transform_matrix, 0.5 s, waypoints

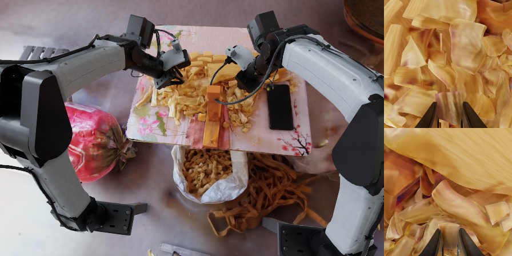R 444 -87 51, 17 24 -96, 78 -63 -2, 15. L 448 118 57, 21 -60 -77, -94 -35 1, 21. Camera 90 10 611, 32 8 -94, 11 -99 -5
right matrix: 0.605 0.779 0.166 0.444 0.740 -0.626 0.244 -0.087 0.293 -0.025 -0.956 0.051; gripper: 0.015
left matrix: 0.277 -0.938 0.209 0.448 -0.722 -0.347 -0.598 0.118 0.634 0.015 -0.774 0.057; gripper: 0.021

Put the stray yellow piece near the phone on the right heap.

right matrix: 0.605 0.770 0.200 0.453 0.728 -0.638 0.253 -0.085 0.322 -0.007 -0.947 0.053; gripper: 0.012
left matrix: 0.272 -0.939 0.213 0.448 -0.720 -0.345 -0.602 0.119 0.638 0.010 -0.770 0.057; gripper: 0.019
